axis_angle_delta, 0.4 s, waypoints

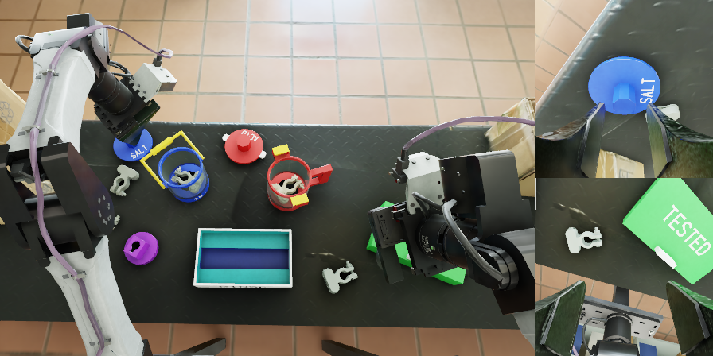R 205 -184 159, 34 14 -93, 31 -95 -3, 84. L 466 327 55, 13 -14 -98, -76 -65 0, 43. Camera 102 30 702, 38 1 -93, 1 -100 0

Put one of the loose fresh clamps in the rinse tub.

right position: -1.6 8.0 -8.0; rotation: -0.44 0.78 0.44 6.2; gripper: 8.5
left position: -7.0 -2.1 13.0; rotation: -0.21 -0.55 0.81 15.4
